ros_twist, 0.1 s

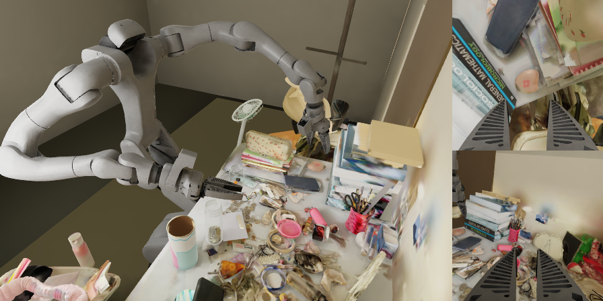R 463 -200 228, 93 28 -24, 33 -92 23, 39. L 681 325 117, 23 22 -95, -84 53 -8, 79. Camera 649 -800 815, -29 77 -57, 94 35 0

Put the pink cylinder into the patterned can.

right_twist: {linear: {x: 0.162, y: 0.052, z: -0.039}, angular: {x: -0.44, y: -0.06, z: 0.48}}
right_gripper: {position: 0.041}
left_twist: {linear: {x: 0.000, y: 0.000, z: 0.000}, angular: {x: 0.00, y: 0.00, z: 0.00}}
left_gripper: {position: 0.079}
